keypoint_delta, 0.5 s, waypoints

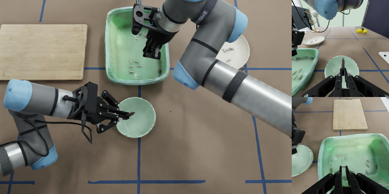R 10 694 417, -33 94 0, 1 0 100, 16. L -59 717 204, 82 57 -1, -1 0 -100, 11. Camera 796, 1 94 35, 100 -1 0

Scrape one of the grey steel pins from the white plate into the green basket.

R492525568527508516527508484 L500500500500500510500500490
